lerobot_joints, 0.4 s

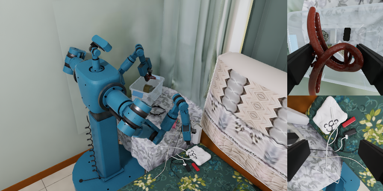R joints 134 -108 92 115 -29 -142 -153, 385 -418 169, 25 -1 -97, -66 -73 -16, 72. L joints 27 105 -73 -78 -8 125 37, 574 261 236, 27 -7 -96, -88 -43 -22, 61. Camera -543 -1209 1314, 48 67 -56, 81 -59 0
{"right_j1.pos": 133.8, "right_j2.pos": -108.3, "right_j3.pos": 92.0, "right_j4.pos": 115.1, "right_j5.pos": -28.6, "right_j6.pos": -141.8, "right_j7.pos": -153.1, "right_grip.pos": 100, "left_j1.pos": 27.5, "left_j2.pos": 105.1, "left_j3.pos": -72.9, "left_j4.pos": -78.0, "left_j5.pos": -7.8, "left_j6.pos": 124.6, "left_j7.pos": 37.3, "left_grip.pos": 84}

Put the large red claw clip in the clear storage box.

{"right_j1.pos": 133.8, "right_j2.pos": -108.3, "right_j3.pos": 92.0, "right_j4.pos": 115.1, "right_j5.pos": -28.6, "right_j6.pos": -141.8, "right_j7.pos": -153.1, "right_grip.pos": 100, "left_j1.pos": 27.8, "left_j2.pos": 105.2, "left_j3.pos": -77.8, "left_j4.pos": -77.2, "left_j5.pos": -4.6, "left_j6.pos": 127.0, "left_j7.pos": 42.3, "left_grip.pos": 27}
